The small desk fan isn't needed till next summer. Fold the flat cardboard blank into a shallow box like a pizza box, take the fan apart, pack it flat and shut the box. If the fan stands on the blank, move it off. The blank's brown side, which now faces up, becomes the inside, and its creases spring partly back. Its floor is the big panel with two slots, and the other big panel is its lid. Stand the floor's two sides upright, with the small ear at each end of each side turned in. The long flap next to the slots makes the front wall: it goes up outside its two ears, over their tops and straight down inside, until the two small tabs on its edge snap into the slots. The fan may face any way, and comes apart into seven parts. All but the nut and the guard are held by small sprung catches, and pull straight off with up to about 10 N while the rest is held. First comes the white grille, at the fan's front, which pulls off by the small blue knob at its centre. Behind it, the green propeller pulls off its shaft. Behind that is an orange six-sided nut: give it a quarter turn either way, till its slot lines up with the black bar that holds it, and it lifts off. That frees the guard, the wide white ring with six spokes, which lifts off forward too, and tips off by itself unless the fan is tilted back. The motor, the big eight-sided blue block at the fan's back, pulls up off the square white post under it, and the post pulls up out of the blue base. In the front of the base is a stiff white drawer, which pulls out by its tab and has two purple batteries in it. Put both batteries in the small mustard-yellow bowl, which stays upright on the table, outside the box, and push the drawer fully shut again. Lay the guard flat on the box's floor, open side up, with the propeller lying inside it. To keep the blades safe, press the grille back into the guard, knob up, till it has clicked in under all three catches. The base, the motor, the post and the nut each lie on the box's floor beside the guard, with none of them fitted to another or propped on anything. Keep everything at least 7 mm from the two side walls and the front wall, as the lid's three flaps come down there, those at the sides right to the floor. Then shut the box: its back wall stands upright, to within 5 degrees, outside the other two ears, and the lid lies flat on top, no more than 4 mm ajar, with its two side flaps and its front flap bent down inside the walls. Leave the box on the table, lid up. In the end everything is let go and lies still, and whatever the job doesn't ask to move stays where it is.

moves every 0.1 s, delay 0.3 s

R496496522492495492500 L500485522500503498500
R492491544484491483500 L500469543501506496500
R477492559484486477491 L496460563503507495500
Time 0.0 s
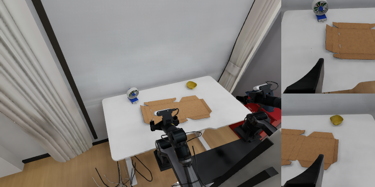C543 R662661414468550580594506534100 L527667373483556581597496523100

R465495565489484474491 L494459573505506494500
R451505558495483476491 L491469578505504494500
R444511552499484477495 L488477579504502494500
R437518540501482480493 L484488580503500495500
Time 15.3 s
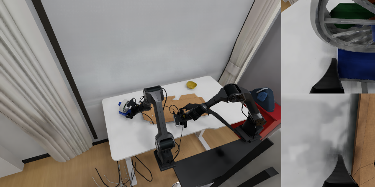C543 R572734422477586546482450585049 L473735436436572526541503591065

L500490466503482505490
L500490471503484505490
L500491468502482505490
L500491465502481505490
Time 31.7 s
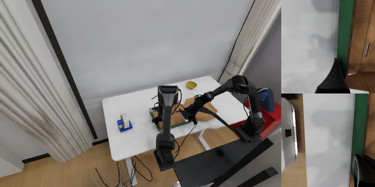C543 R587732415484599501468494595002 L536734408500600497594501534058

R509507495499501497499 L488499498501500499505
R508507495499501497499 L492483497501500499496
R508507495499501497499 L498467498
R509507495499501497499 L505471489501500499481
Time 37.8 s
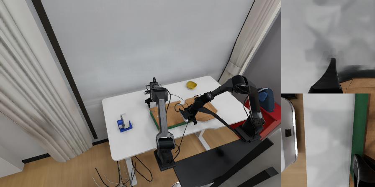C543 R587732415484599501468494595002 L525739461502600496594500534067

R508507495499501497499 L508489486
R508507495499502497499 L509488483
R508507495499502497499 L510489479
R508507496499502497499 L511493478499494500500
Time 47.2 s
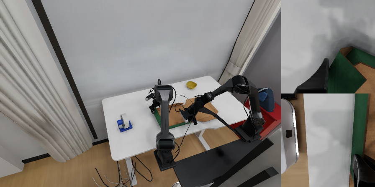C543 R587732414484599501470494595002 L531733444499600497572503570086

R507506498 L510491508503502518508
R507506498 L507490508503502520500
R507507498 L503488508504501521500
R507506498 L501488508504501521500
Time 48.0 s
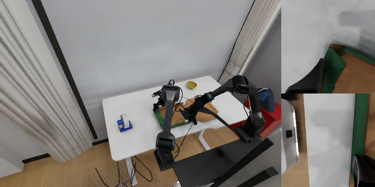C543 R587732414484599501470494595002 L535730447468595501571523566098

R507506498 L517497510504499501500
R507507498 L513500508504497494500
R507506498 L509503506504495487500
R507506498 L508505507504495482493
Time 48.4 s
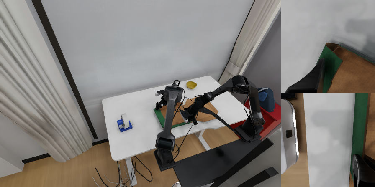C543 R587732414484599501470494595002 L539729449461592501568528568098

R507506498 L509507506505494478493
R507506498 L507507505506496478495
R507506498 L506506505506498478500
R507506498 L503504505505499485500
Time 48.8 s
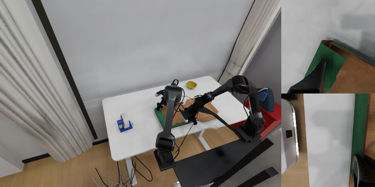C543 R587732414484599501470494595002 L541731449471596501568520570094

R507506498 L500507502504501488500
R507506498 L496508500503502489500
R507506498 L493508499503503488500
R507507497 L491505499502501491500
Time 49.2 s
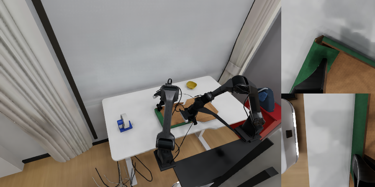C543 R587732414484599501470494595002 L544732450491600504569503572091

R507506497 L491502500502500495500
R507506498 L491500500
R507506498 L491499500
R507506498 L491499500
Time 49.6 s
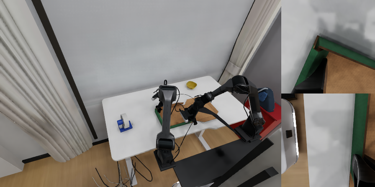C543 R587732414484599501470494595002 L545735450504600507570493571090

R507506498 L491499500
R507506498 L492499500
R507506498 L493499500
R508506498 L494499501
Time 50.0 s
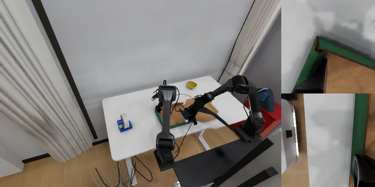C543 R587732414484599501470494595002 L545735450505600507570491571090

R507506498 L495499501
R507506498 L496499501
R507506498499501497499 L496500501
R507506499499501497499 L496499502
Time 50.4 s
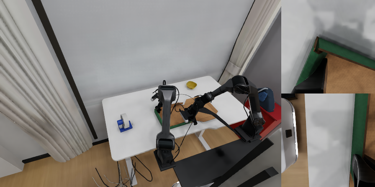C543 R587732414484599501469494595002 L544735449505600507570492571090

R507506498499501497499 L497499502
R507506498499501497499 L496496501506500492500
R507506499499501497499 L495492501511500483500
R508506499499501497499 L495489502515499476500
R507506499499502497499 L496488504516498474500
R507506499499502498499 L498494499511514481493
R507506499499502497499 L499500493507530489493
R508506499499502497499 L501504488505542494486
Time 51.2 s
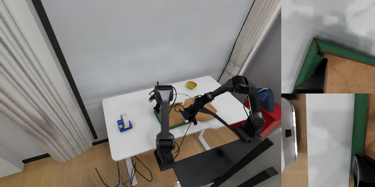C543 R586732414484599501467493594002 L543731448525595517566471569090

R508506498498502497499 L501506488505547496490
R508506498498503497499 L500508488503547502492
R508506498499502497499 L500508489502547508500
R508506498499502497499 L499509490501546513500
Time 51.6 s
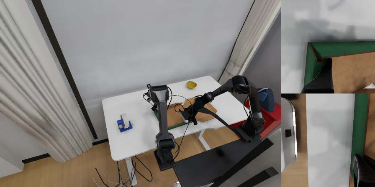C543 R586732414484599501467493594002 L543729445545588512577454544075

R508506498498502497499 L498509490501547515500
R508506499498503497499 L496510491501547516495
R508506498499502497499 L495510492501546517495
R508506498499502497499 L495510493504545518500
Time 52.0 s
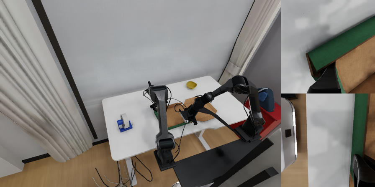C543 R586732414483599501467493594002 L543730441542590491591458498069

R508506498498502497499 L495509493506545518500
R508506499498503497499 L495508494509545518507
R508506498499502497499 L495507494510544517507
R508506498499502497499 L493507494512544517512
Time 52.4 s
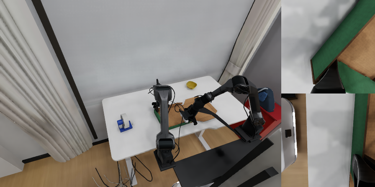C543 R586732414483599501467493594002 L541733436516596476582473450064

R508506498498502497499 L491507494514543517509
R508506499498503497499 L495499497523528517510
R508506498499502497499 L498491501531514516506
R508506498499502497499 L502485503537504513509
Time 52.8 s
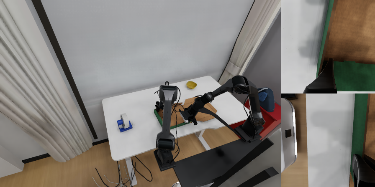C543 R586732414483599501467493594002 L539735433489598486548494413076

R508506498498503497499 L502485503534502512507
R508506499498503497499 L505487503527501508500
R509506499499503497499 L505491503517500503500
R508506498499502497499 L504493504509499501500
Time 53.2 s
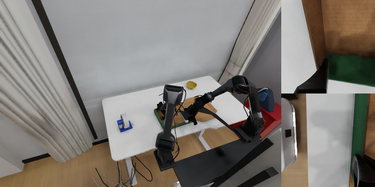C543 R586732414483599501467493594002 L537733432471593521528530409088

R508506498498503497499 L499495500505485499500
R508505499498502497499 L495496496504471499500
R508506498499502497499 L492496493505460498496
R508506498499502497499 L492498491505456497500
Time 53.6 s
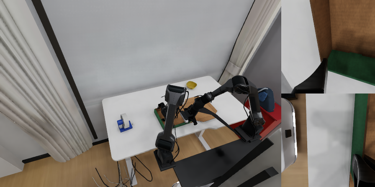C543 R586732414483599501467493594002 L537731433468587537525546415090

R508506498498502497499 L493499488504456496495
R509506499498502497499 L494500487504456495500
R508506498499502497499 L499504489500463486485
R508506498499502497499 L503509490498470478486
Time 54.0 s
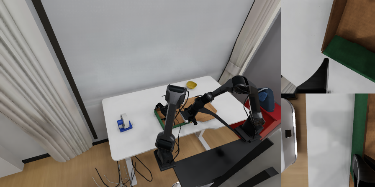C543 R586732414483599501467493594002 L533731431457586526556548432086

R508506498498502497499 L506511492497475472479
R508506499498502497499 L509510494497478470485
R508506498499502497499 L510507495498474475482
R508506498499502497499 L510504497500470482488
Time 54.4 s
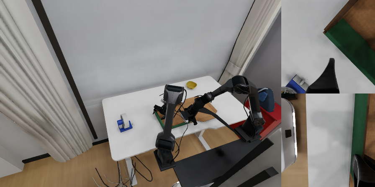C543 R586732414483599501467493594002 L531733427465593510584536460067

R509506498498502497499 L512502497500466487484
R508506499498502497499 L512502498501464488489
R508506498499502497499 L512502499501462489485
R508506498499502497499 L511502500501461489489
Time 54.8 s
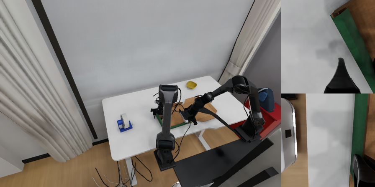C543 R586732414483599501467493594002 L533735425488599501598512486043

R508506498498502497499 L509501500501473492482
R508506499498502497499 L507501501500485496486
R508506499499502497499 L505501501500493499481
R509506498499502497499 L504501502500496500486
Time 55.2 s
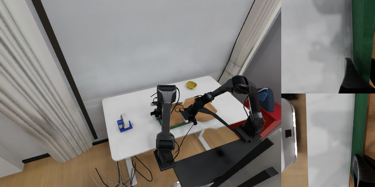C543 R586732414483599501467493594002 L535736423499600499597502524023

R509506498499502497499 L505501502500499500493
R508506498499502497499 L506501502500500500493
R507505499499502497499 L505501502500499500493
R508505499499502497499 L504501502
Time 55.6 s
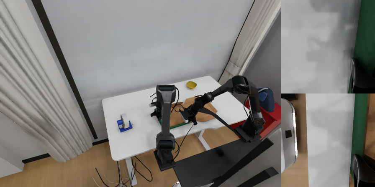C543 R586732414483599501468493594002 L535736424501600499594500533008

R508505499499502497499 L504501502
R508506499499502497499 L504501502
R508505499499502497499 L503501501
R508506499499502497499 L503501501
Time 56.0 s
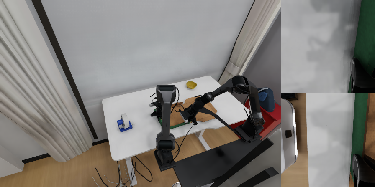C543 R586732414483599501468493594002 L535736424500600499594500533008

R508506499499502497499 L503501500
R506503499499502497514 L501502500
R504501499499502497512 L500504500
R503499500499501497521 L500504500
R495491502500500499513 L500502500
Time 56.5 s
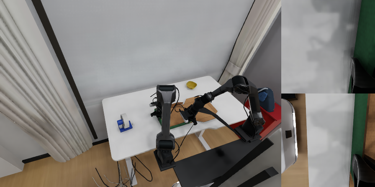C543 R586733414483599501468494595004 L535736424500600499594501533008

R493475503500499500506
R491460504
R494456504501504503500
R497459505501510504500
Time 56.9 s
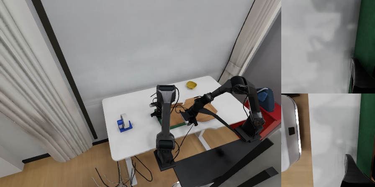C543 R589734413488599499470497595026 L535737423500600498594501533008

R504473505501520503493
R512485505500528502493
R517493505500532501491
R517496506500534502494
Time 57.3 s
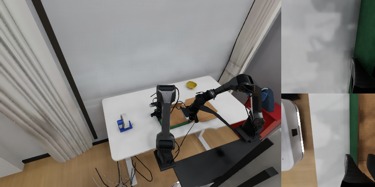C543 R589725413487599500478497597024 L535737423500600498594501533008

R514495507501534504493
R512495508502535504495
R511495509502535504495
R511495509502535504500
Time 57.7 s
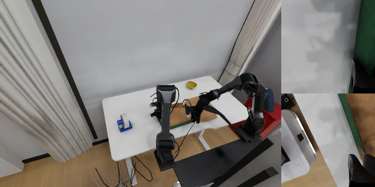C543 R597725412492600502513499599013 L535737423500600498594501533008

R509500509502530505495
R507505509502526505500
R500515509502516505500
R495524509502507504500
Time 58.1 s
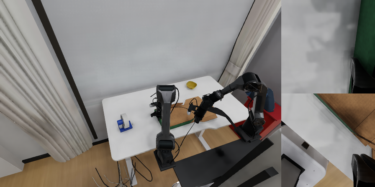C543 R603727413494600506551498586002 L535737423500600498594501533008

R490518516501502503500
R487506523501499503500
R483496528502499504500
R480492529502499504500
